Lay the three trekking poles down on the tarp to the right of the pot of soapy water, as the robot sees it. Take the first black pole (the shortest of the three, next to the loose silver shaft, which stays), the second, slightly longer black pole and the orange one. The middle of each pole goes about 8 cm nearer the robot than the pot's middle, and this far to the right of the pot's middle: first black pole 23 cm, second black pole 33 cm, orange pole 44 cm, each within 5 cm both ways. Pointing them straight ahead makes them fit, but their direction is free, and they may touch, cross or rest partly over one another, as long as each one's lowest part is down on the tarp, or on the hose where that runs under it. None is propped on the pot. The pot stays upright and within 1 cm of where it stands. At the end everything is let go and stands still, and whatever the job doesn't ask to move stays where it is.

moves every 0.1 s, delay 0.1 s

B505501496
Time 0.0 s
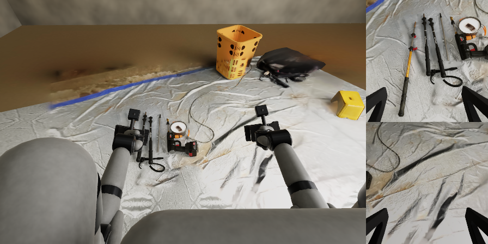C546 R584652388512564576598479502090e574602270 L444655384486565574597522499089e455603267

R500502499 L497499500 B509502489
R500502499 L497499500 B514503484
B517504483
B518504481
B518504480
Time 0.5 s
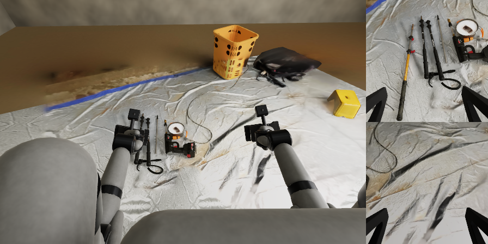C546 R585656385513564576598479501090e574607266 L445659382487565575597522498089e455607265

B517504481
B517505481
B517505481
B517505481
B517505481
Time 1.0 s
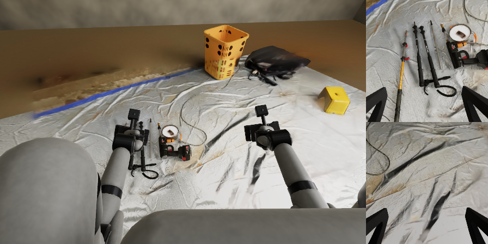C546 R585653388512564576598480502090e576603270 L445655384486565574597522499089e457603267

B517504481
B517504481
B518504481
B518504481
B518505481
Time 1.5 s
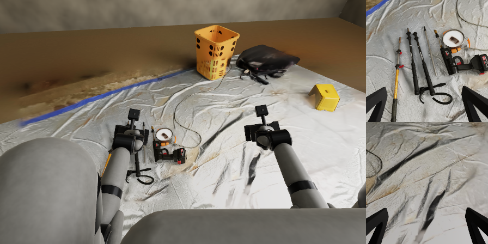C546 R586653389512564576598480501090e576603270 L446655386486565575597522498089e456603268

B518505480
B517505480
B517505481
B517504481
B517504481
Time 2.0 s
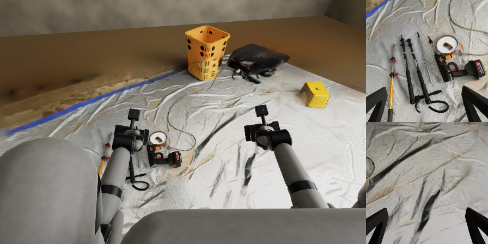C547 R584656384512564576598479501090e575606265 L445658381486565575597522498089e455606263

B517504481
B517505481
B517505481
B518505481
B518505481
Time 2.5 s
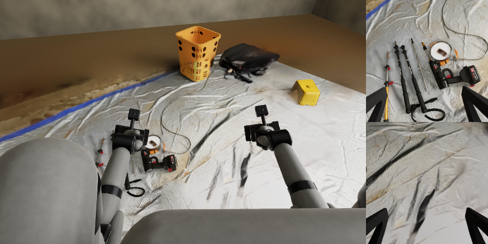C546 R583654386513564576598480501090e573604267 L444657383487565575597522498089e454605265

B518504481
B517504481
B517504481
B517504481
B517504481
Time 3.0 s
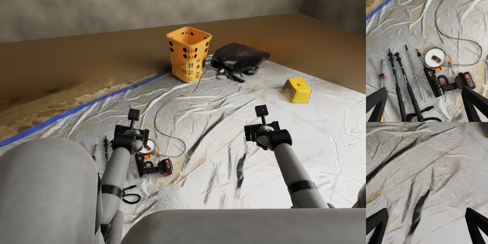C546 R580655386513564576598479501090e569606268 L440658384487565575597522498089e450606266

B518504481
B518504481
B518503481
B518503481
B518503480
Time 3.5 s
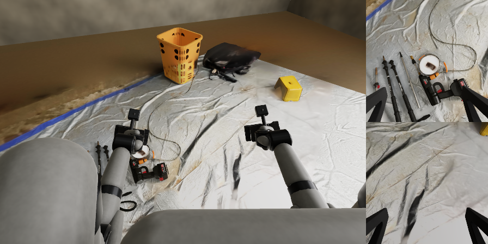C546 R588652384513564576598479501090e578603265 L449655381487565575597522498089e459603264

B517503481
B517503481
B517503481
B518503481
B518503481
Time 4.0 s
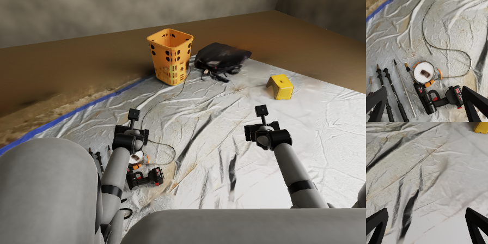C546 R585654386513564576598479501090e574605267 L445657383487565575597522497089e455605266

B518503481
B518503481
B518504481
B518504481
B518504481
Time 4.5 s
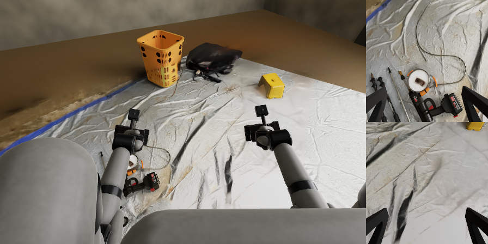C545 R587652388514564576598480499090e575603269 L447655387488565575597522496089e456603270

B518503481
B518503481
B517503481
B517503481
B517503481
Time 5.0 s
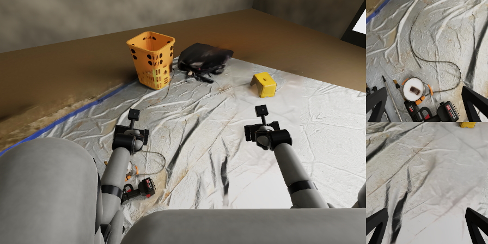C546 R581652383513564576598479500090e570603264 L441655381487565575597522497089e451603263

B518503481
B518503481
B518503481
B518503480
B518503481
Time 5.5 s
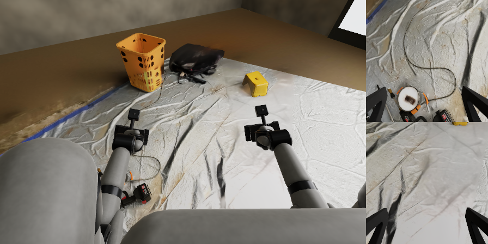C546 R585651388513564576598479500090e574602269 L445654386487565575597522497089e454602268

B518504481
B518504481
B518504481
B518503481
B518503481
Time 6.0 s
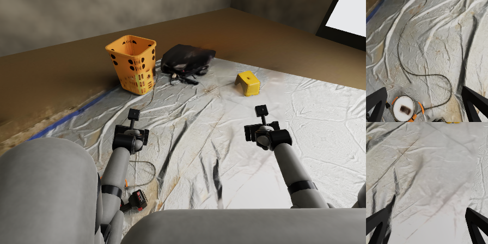C546 R583655389513564576598479501090e573605271 L444657386487565575597522498089e454605269

B518503481
B517503481
B517504481
B517504481
B518504480
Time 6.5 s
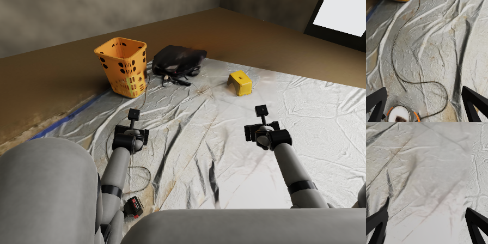C546 R585651389512564576598480501090e576602270 L446654385486565575597522498089e456602268

B518503480
B518503481
B518503481
B513503487
B509502492
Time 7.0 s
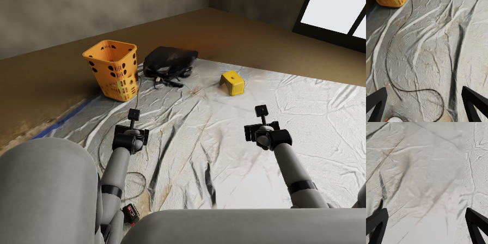C546 R583651389512564576598480502090e574601270 L443653385486565575597522499089e454601267

hold
hold
hold
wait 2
L491501490499497499500
L482502481498494499500
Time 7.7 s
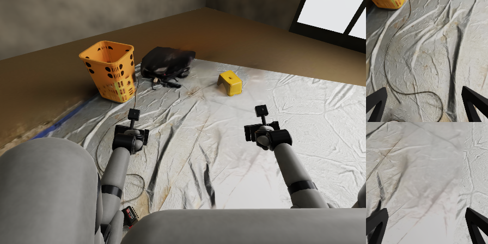C546 R584653387513564576598480501090e574603268 L444655384487565575598522498089e454604265

L467506464496490498492
L459510452495488497492
L453511446495486496490
L454512445494486496495e508510467
L455509446495486496491e511508471
